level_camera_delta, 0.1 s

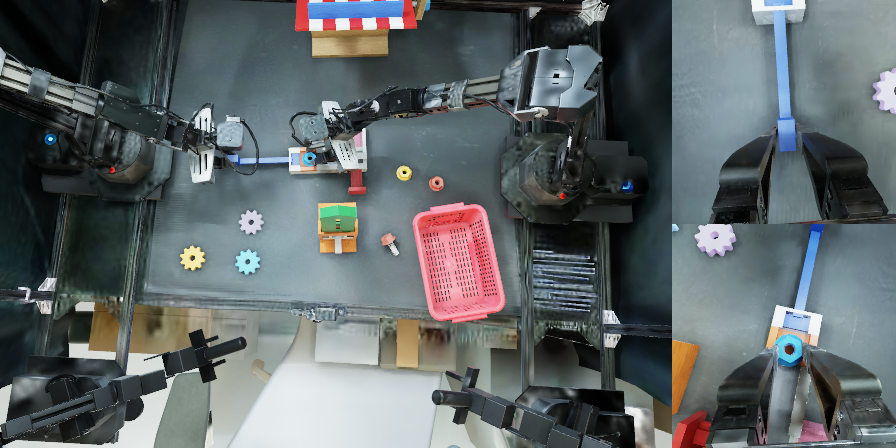R -55 1002 333, -65 74 -19, -29 -1 96, 21. L -233 1008 327, 44 90 1, 3 0 -100, 16. Camera 1048, 0 98 18, 100 0 0

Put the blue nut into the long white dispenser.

R499507500501500499489 L497503500500500502491
